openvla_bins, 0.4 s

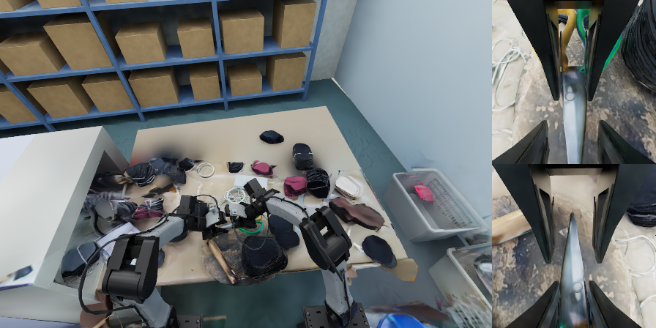R -48 251 864, -68 58 45, -20 -74 65, 23. L -90 261 865, 82 24 52, 20 74 -65, 40. Camera 895, -3 -65 -76

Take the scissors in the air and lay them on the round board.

128 128 128 128 128 128 0 128 129 128 129 128 128 0
